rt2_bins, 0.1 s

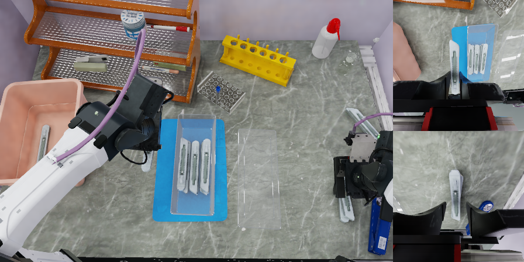R 227 -373 31, 33 1 -95, 4 -100 0, 53. L 303 131 172, 49 -5 -87, -10 -99 1, 22. Camera 14 -5 845, 42 3 -91, 2 -100 -3

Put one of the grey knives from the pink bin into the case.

0 128 128 128 128 128 128 98 125 110 118 128 128 127 254
